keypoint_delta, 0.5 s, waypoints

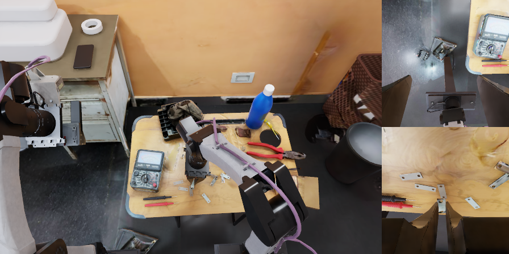R 14 799 245, -13 99 0, 99 13 -2, 9. L -311 543 270, 0 89 46, 100 -3 4, 87. Camera 847, 1 87 49, 100 -1 0

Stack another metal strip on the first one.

R521503469531504492507498514 L500500500
